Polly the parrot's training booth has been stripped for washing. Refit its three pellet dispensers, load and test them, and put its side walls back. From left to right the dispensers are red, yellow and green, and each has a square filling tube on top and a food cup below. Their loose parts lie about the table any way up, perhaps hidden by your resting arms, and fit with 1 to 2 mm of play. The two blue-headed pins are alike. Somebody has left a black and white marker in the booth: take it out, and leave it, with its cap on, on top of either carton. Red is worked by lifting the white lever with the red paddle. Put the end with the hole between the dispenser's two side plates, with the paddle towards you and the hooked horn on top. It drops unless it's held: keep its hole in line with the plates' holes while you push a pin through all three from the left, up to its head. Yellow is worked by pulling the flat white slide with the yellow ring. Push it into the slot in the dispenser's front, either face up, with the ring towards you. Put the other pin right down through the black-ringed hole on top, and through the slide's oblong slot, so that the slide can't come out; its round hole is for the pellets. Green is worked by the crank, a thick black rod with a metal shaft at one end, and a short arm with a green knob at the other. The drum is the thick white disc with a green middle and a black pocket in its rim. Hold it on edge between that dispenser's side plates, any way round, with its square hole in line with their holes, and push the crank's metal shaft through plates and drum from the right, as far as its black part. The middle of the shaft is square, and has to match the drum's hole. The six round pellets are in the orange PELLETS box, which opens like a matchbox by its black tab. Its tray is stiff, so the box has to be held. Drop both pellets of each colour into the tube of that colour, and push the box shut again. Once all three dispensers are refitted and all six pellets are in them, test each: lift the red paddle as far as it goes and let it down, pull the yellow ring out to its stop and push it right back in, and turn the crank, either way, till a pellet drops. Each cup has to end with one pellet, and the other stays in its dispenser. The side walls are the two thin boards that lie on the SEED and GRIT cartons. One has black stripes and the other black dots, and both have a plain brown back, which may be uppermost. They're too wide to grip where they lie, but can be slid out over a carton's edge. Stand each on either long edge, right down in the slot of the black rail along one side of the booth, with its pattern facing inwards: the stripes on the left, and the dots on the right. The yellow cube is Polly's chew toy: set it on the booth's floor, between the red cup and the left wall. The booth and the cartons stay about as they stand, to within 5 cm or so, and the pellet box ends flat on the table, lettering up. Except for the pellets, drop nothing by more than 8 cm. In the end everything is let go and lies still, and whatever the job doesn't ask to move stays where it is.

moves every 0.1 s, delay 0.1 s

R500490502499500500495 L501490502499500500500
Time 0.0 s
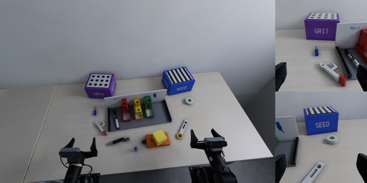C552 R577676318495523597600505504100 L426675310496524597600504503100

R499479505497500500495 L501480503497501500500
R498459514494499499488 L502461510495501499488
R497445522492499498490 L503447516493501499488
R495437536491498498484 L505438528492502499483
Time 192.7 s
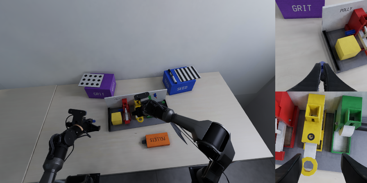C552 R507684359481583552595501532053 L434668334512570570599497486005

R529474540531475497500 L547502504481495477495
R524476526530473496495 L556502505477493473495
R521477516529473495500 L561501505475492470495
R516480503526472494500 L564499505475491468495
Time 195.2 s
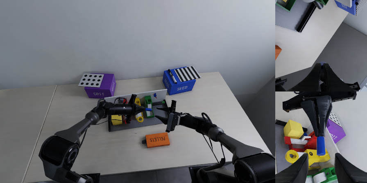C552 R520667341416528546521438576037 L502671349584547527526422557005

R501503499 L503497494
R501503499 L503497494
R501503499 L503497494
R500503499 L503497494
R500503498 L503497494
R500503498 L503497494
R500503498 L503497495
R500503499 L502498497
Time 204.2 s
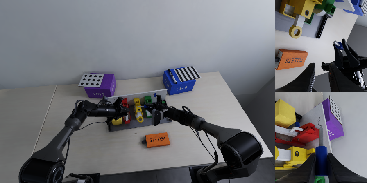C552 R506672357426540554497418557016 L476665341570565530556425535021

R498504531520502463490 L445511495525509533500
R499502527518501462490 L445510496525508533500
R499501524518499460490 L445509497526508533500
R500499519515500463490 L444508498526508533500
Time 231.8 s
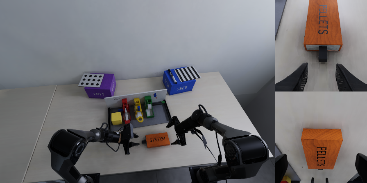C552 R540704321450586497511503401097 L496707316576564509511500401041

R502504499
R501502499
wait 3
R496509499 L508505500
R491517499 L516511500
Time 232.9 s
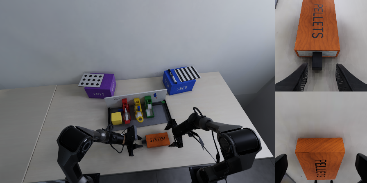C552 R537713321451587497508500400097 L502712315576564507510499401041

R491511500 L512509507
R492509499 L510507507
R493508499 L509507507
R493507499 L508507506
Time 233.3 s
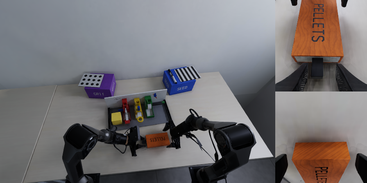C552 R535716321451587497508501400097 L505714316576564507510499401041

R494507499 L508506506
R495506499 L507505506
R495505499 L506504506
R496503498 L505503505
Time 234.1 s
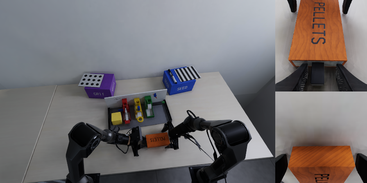C552 R534718321451587497508501400097 L507717316576564508511499401041

R498500499 L502501505
R498500499 L502501505
R498500499 L502501505
R498500499 L502501505
R498500499 L502501504
L501500502
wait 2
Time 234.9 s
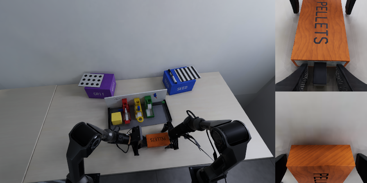C552 R534718320451587497509501400097 L508717317576564508511500401041

hold
R500500500500500501460 L501500501500500499460
R500500500500500501460 L501500501500500499460
R500500500499500501460 L501500500500500499474
R500500499499499500472 L500499499500500499485
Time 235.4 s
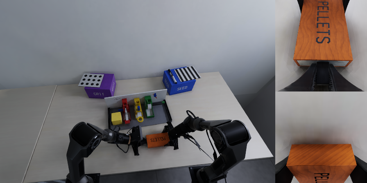C552 R533718320450587497509501400072 L508717317576564509512500401016

R500500499499499500472 L500499499500501499485
R500500499499499500472 L500499499500501499485
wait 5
L501499498
L501499498
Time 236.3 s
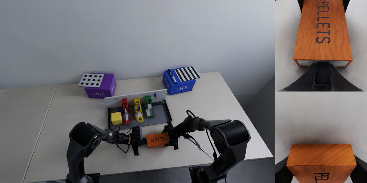C552 R533718321450587497508501400072 L508717317576564509512500401016

hold
hold
L498500499
L494500499
L490500497
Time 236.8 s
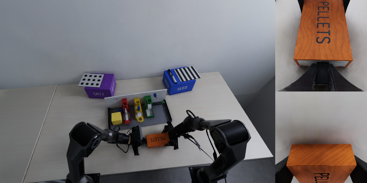C552 R533718321450587496508501400072 L508717317576564509512499401016

L486500497
L481500497
L477500496
L475500496
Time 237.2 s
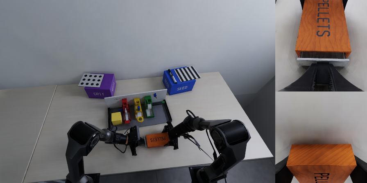C552 R533718321450587496508500400072 L503717317577563508512499401016

L475500496
L475501496
L475501496
L475500496
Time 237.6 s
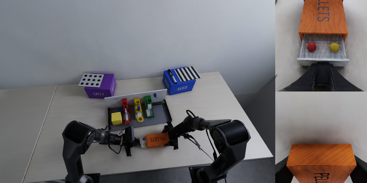C552 R533718321450587496508500400072 L496717316577563508512499401016

L475500496
L475501496
L475501496
L475501496
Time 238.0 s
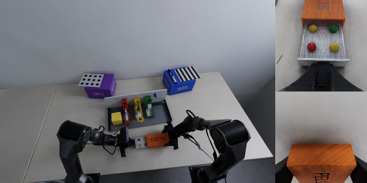C552 R533718321450586496508500400072 L488717315578563508512499401016

L475501496501500502490
L476501496
L476501496
L478501497
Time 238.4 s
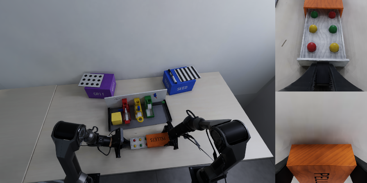C552 R533718321450586496509500400072 L481717314578563509512499401016

L481501497
L484501497
L485501497
L489501498
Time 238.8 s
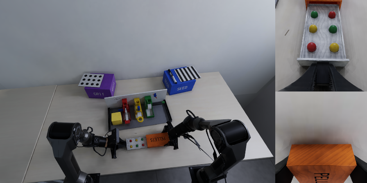C552 R533718320450586496509500400072 L476717314578562509512499401016

L492501498
R503501501 L494501499502501502490
R503501502 L494501500502501503490
R503501502 L494501500502501503523
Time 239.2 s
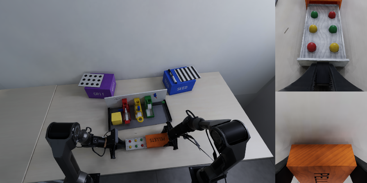C552 R532718320449586495509499400072 L476716313578562508512498401016

R503501502 L495501500502500503523
R504501502 L495501500502500502517
R503501503500504499490 L496502501
R502500503500504500490 L496502501499498502500
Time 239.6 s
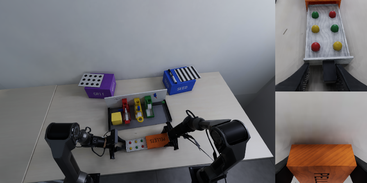C552 R533718320449586495512501401072 L475716313578562508509501400037

R502500503500504500490 L497502500498498502500
R502500503500504499490 L497502500498497502500
R502500502499505499490 L500493501499497502500
R501500503499505499490 L503484501499497502500
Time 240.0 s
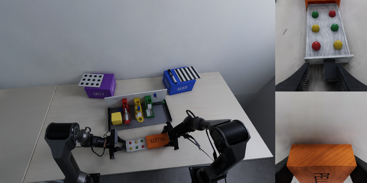C552 R533718320449586495513501401072 L475716313578562508509502400037

R501500503499505499490 L502477502498492502500
R501500502500504500490 L501475501497486502500
R501500503500504500490 L497479499497480502500
R501500503500504499490 L493483499496476503500
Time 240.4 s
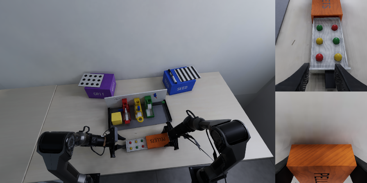C552 R533718320449586495513502401072 L477706313577562515517503402037

R501500502499504499490 L492489501497478503500
R501500502499505500490 L493493502497482502500
R501500503499505499490 L494498502497488502500
R501500503499504499490 L495501502497492502500
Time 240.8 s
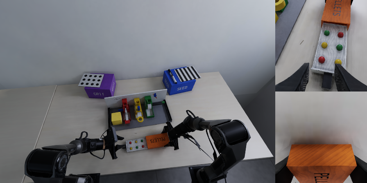C552 R533718320449586495513501401072 L476702313573562527533502406037

R501500502499505500490 L496503502497495502500
R501500503499504500490 L496504501498495502500
R501500502499504499490 L496503501498496502500
R501500503499505499490 L496503501498496502500
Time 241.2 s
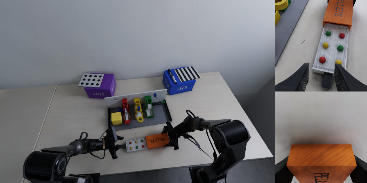C552 R533718320449586495513501401072 L476702314573563528535501406037

R501500503499505500490 L496503501498496502500
R501500502499504500490 L496503501498496502500
R501500502499504499490 L496503501499496502500
R501500503499505499490 L496504501499496502500
R501500503499505500490 L496504501499497502500
R501500502499504500490 L496503501498497502500
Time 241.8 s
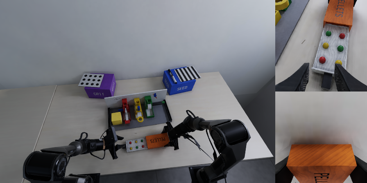C552 R533718320449586495513501401072 L476702314573562528535501406037

R501500502499504499490 L496504501498496502500
R501500502499505499490 L494504510499492504500
R501500503499505500490 L492505520499488506500
R501500503499504500490 L488505538499478509500
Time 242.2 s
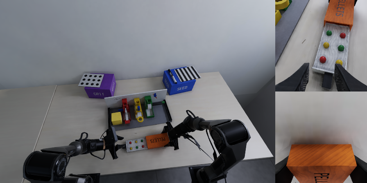C552 R533718320449586495513501401072 L475703315571564530538502407037

R501500502499504499490 L484503554499469510500
R501500502499505499490 L481500558496461510496
R501500503499505500490 L480497555493456510500
R501500503499504500490 L482497541490457507495
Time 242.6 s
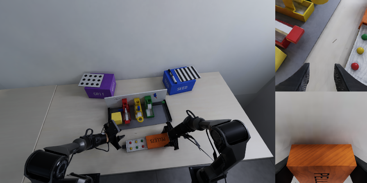C552 R533718320449586495513501401072 L471704332550572549565506424034

R501500503499505499490 L484496529489458505500
R501500502499505499490 L489497513487461503500
R501500503499505500490 L492497503485463502500
R501500503499504500490 L496498489481465501495
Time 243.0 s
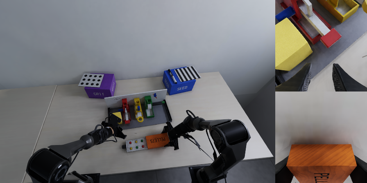C552 R533718320449586495513501401072 L468703339525579555589503455032

R501500503499504499490 L501499477478467500495
R501500502499505499490 L511502461472468501500
R501500503499505500490 L518503451469468502500
R501500503499504500490 L525505445467470503500
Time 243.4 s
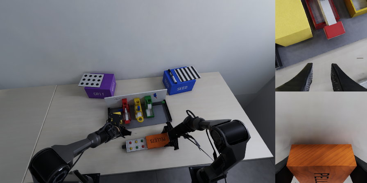C552 R533718320449586495513501401072 L471703332510591539599495485027

R501500503499504499490 L527508441466473504500
R501500502499505499490 L523506446471480505500
R501500503499505500490 L519503452475485505500
R501500503499504500490 L512500465482490505500
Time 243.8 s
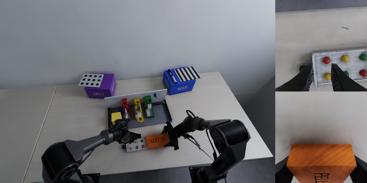C552 R533718320449586495513501401072 L481706316502599511600497508027

R501500502499504499490 L506499475488492504500
R501500502499505499490 L501499483492494503500
R501500503499505500490 L498499488495495503500
R501500503499504500490 L497499491496496502500
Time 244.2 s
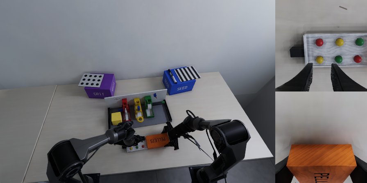C552 R533718320449586495513501401072 L484706312501600503599498512027

R501500503499505499490 L497499493497497502500
R501500503499505499490 L497499493497497502500
R501500503499505500490 L497499493497497502500
R501500503500504500490 L497499493497497502500
R501500502499504499490 L497499493497497502500
R501500502499504499490 L497499493497497502500
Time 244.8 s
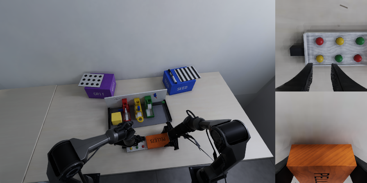C552 R533718320449586495513501401072 L483706312501600503599499513027

R501500503499505500490 L497499495497498502500
R501500503499505500490 L498499497
R501500503499504499490
R501500503499504499490
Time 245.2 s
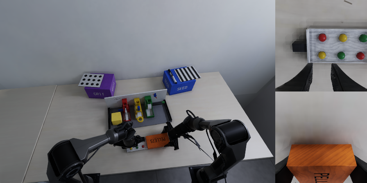C552 R533718320449586495513501401072 L483706310500600501599500515027

R501500503499505500490
R501500503499505500490 L500509500
R501500503499504499490 L500516501
R501500503499505499490 L500517501
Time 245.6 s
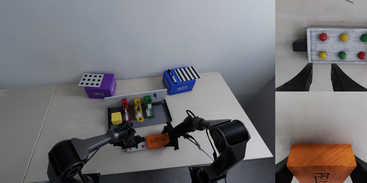C552 R533718320449586495513501401072 L483708310499600500599501515027

R501500503499505500490 L500517501
R501500503499504500490 L500516500
R501500502499505499490 L499515500
R501500502499505499490 L499513499
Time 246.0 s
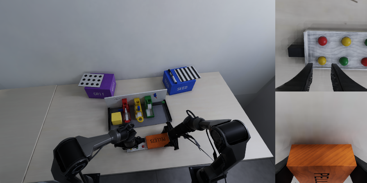C552 R533718320449586495513501401072 L483712311499600500599501515027

R501500503499505500490 L499512499
R501500503499504500490 L499510499
R501500502499504499490 L499510499
R501500503499505499490 L499510499
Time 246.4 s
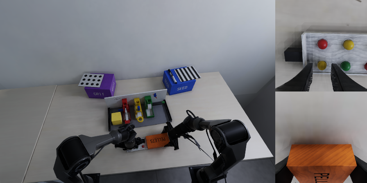C552 R533718320449586495513501401072 L483715311499600500599501515027

R501500503499505500490 L499509499
R501500503499504500490 L499507499
R501500502499504499490 L498504499
R501500503499505499490 L498503499
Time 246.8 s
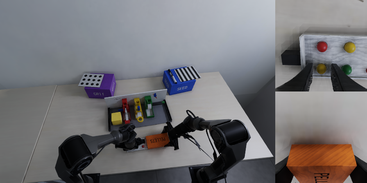C552 R533718320449586495513501401072 L483717311499600500599501516027

R501500503499505500490 L498503498
R501500503499504500490 L498503498
R501500503499504499490 L498503499
R501500503499505499490 L499502499
R501500503499505500490 L499502499
R501500503499504500490 L499502499
R501500502499505499490 L499502499
R501500503499505499490 L499502499
R501500503499505500490 L499502499
R501500503499504500490 L499502499
R501500502499504499490 L499502499
R501500503499505499490 L499502499
R501500503499505500490
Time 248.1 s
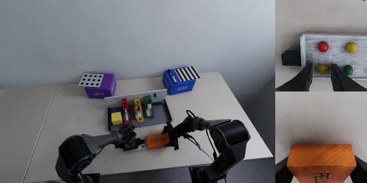C552 R533718320449586495513501401072 L483717311499600500599501516027

R501500503499504500490
R501500502499505499490
R501500503499505499490
R501500503499505500490
R501500503499504500490
R501500503499505499490
R501500503499505499490
R501500503499505500490
R501500503499504500490
R501500503499504499490
R501500503499505499490
R501500503499505500490
R501500503500504500490
R501500503499505499490
R501500503499505499490
R501500503499505500490 L500501500
R501500503500504500490 L500503500
R501500503499504499490 L500505500
R501500503499505499490 L500505500
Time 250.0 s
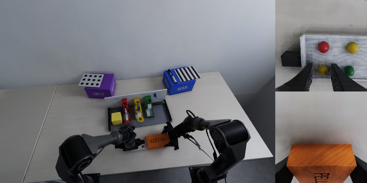C552 R533718320449586495513501401072 L483718310499600500599501515027

R501500503499505500490 L500503500
R501500503499504500490
R501500503499505499490 L500502500500500500495
R501500502499505499490 L500502500500500500495
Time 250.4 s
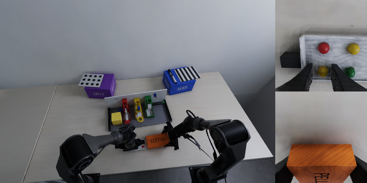C552 R533718320449586495513501401072 L483718311499600500599501515025

R501500503499505500490 L499502500500500500492
R501500503499504500490 L498502500500500501492
R501500502499504499490 L497502499500499501492
R501500503499505499490 L497502499500499501492
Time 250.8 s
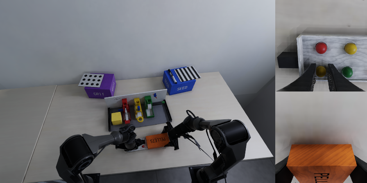C552 R533718320449586495513501401072 L484718311500600500599500515015

R501500503499505500490 L497502499500500501494
R501500503499505500490 L498502500500500501495
R501500503499505499490 L498502500500500501495
R501500503499505499490 L498502499500500501495
